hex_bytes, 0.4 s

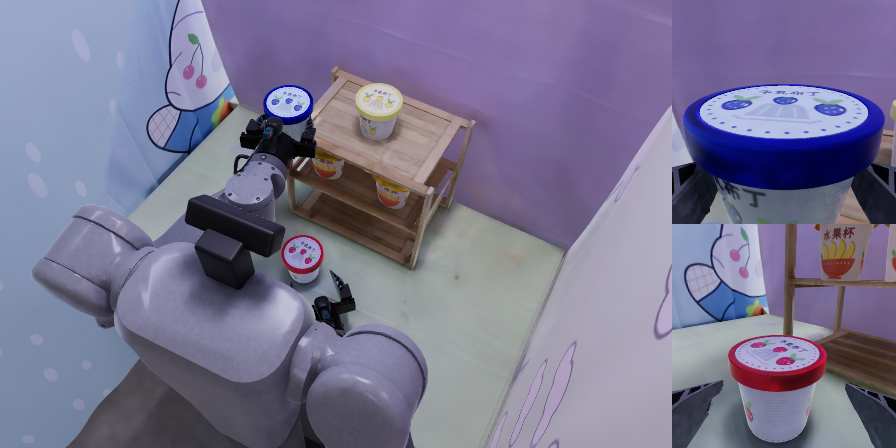R -51 1021 548, -23 12 97, 97 0 23, 81. L -89 755 758, 19 15 97, 98 0 -19, 74. Camera 1107, 0 83 56, 100 0 0

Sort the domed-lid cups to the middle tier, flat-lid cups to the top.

73A7EA7CD8008008000017E88C580F7FC80180126D
